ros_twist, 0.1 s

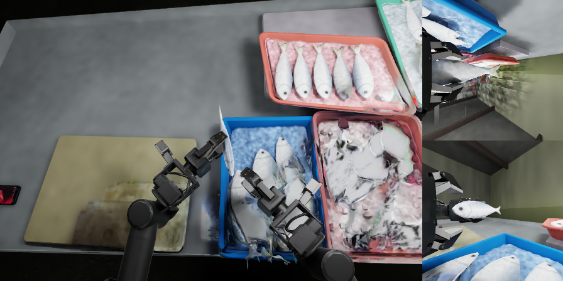R 401 12 198, 72 70 0, 0 0 -100, 77. L 508 74 201, 70 -71 1, -1 0 100, 53. Camera 149 6 959, 43 12 -90, 5 -99 -11

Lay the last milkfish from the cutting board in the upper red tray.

right_twist: {linear: {x: 0.090, y: 0.099, z: 0.003}, angular: {x: 0.00, y: 0.00, z: 0.00}}
right_gripper: {position: 0.078}
left_twist: {linear: {x: 0.000, y: 0.000, z: 0.000}, angular: {x: 0.00, y: 0.00, z: 0.00}}
left_gripper: {position: 0.048}
